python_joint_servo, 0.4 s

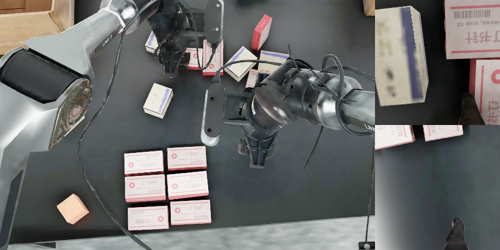R joints 41 102 -50 2 35 -42, 232 -83 82, 8 11 -99, 99 -15 6, 55. L joints -28 140 -105 -11 55 72, 403 27 20, -2 -15 -99, -99 10 0, 38. Camera -3 -1 853, 31 3 -95, -3 -100 -4
right.servo_j([0.723, 1.779, -0.880, 0.039, 0.604, -0.737])
right.gripper.move(0.055)
left.servo_j([-0.483, 2.449, -1.831, -0.199, 0.961, 1.264])
left.gripper.move(0.038)

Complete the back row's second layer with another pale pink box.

right.servo_j([0.241, 1.758, -0.947, 0.508, 0.578, -1.281])
right.gripper.move(0.056)
left.servo_j([-0.484, 2.370, -1.811, -0.179, 1.017, 1.250])
left.gripper.move(0.030)
